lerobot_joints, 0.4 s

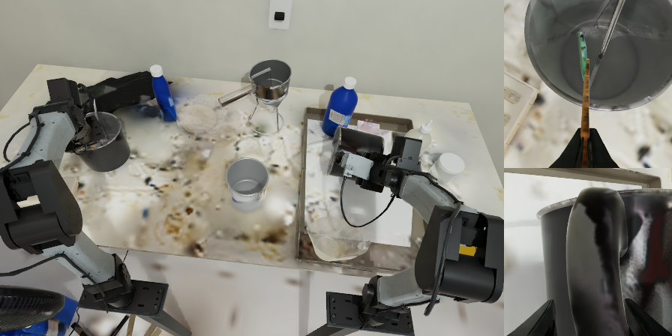R joints -5 85 46 -11 -20 -85, 379 -307 145, 65 25 -72, 76 -19 62, 45. L joints 23 93 75 -42 -9 -13, 371 476 204, 41 32 -86, 58 -81 -2, 5. Camera -146 -8 888, 56 2 -83, 6 -100 2
{"right_j1.pos": -5.5, "right_j2.pos": 85.0, "right_j3.pos": 45.8, "right_j4.pos": -10.7, "right_j5.pos": -19.8, "right_j6.pos": -85.1, "right_grip.pos": 45, "left_j1.pos": 22.9, "left_j2.pos": 93.3, "left_j3.pos": 75.2, "left_j4.pos": -42.3, "left_j5.pos": -8.9, "left_j6.pos": -12.7, "left_grip.pos": 5}

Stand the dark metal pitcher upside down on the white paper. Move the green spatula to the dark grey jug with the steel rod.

{"right_j1.pos": -19.1, "right_j2.pos": 96.7, "right_j3.pos": 51.6, "right_j4.pos": -7.3, "right_j5.pos": -61.1, "right_j6.pos": -99.7, "right_grip.pos": 47, "left_j1.pos": 23.2, "left_j2.pos": 92.9, "left_j3.pos": 73.8, "left_j4.pos": -41.0, "left_j5.pos": -7.7, "left_j6.pos": -12.0, "left_grip.pos": 0}
